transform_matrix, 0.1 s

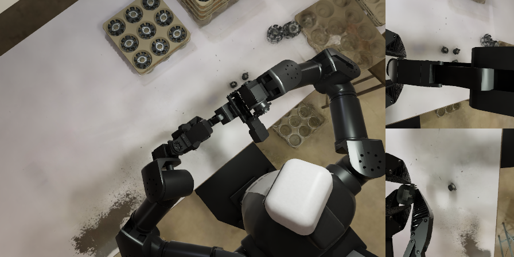R 391 20 327, 14 51 -85, 2 86 51, 34. L 393 26 321, 2 -65 -76, -99 9 -10, 32. Camera 341 126 1141, 9 -7 -99, -63 -78 0
right matrix: -0.990 0.021 0.143 0.391 0.092 0.857 0.506 0.020 -0.112 0.514 -0.850 0.327; gripper: 0.034
left matrix: -0.135 -0.991 0.020 0.393 -0.759 0.090 -0.645 0.026 0.638 -0.102 -0.764 0.321; gripper: 0.032

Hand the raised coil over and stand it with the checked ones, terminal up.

right matrix: -0.989 0.022 0.143 0.391 0.092 0.857 0.507 0.020 -0.111 0.515 -0.850 0.327; gripper: 0.000
left matrix: -0.134 -0.991 0.020 0.393 -0.759 0.089 -0.645 0.026 0.637 -0.102 -0.764 0.321; gripper: 0.026
